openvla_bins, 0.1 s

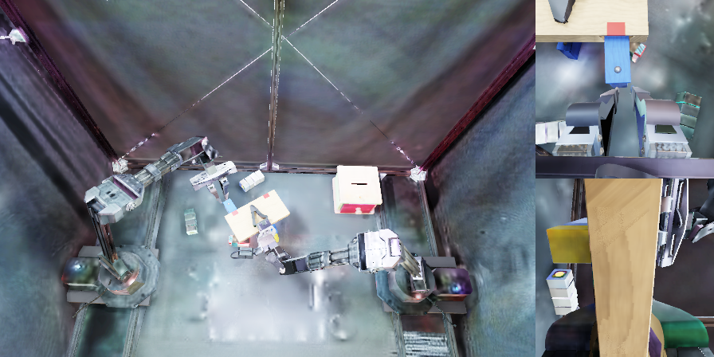R -51 102 1150, -50 -77 39, 2 -46 -89, 15. L -153 69 1174, 24 80 55, -86 44 -26, 12. Camera 1221, 2 -45 -89

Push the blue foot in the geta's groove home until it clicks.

128 128 128 128 128 128 0 128 129 128 127 128 129 16
